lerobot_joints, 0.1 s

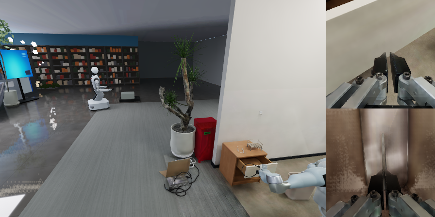R joints 13 35 -100 79 37 -17 -29, 391 -362 35, 3 11 -99, 97 -23 0, 3. L joints 13 -6 53 -117 -69 7 0, 472 209 311, 65 -51 -57, -61 -79 0, 6. Camera -629 1500 1481, 93 -20 -32, -22 -98 0
{"right_j1.pos": 13.1, "right_j2.pos": 35.0, "right_j3.pos": -99.9, "right_j4.pos": 79.0, "right_j5.pos": 37.3, "right_j6.pos": -17.3, "right_j7.pos": -28.6, "right_grip.pos": 3, "left_j1.pos": 12.8, "left_j2.pos": -5.6, "left_j3.pos": 53.2, "left_j4.pos": -116.6, "left_j5.pos": -69.0, "left_j6.pos": 6.6, "left_j7.pos": 0.1, "left_grip.pos": 6}

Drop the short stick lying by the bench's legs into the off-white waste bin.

{"right_j1.pos": 13.0, "right_j2.pos": 34.9, "right_j3.pos": -99.5, "right_j4.pos": 78.8, "right_j5.pos": 37.3, "right_j6.pos": -17.2, "right_j7.pos": -28.8, "right_grip.pos": 0, "left_j1.pos": 12.9, "left_j2.pos": -5.6, "left_j3.pos": 53.3, "left_j4.pos": -116.6, "left_j5.pos": -68.9, "left_j6.pos": 6.6, "left_j7.pos": 0.0, "left_grip.pos": 5}
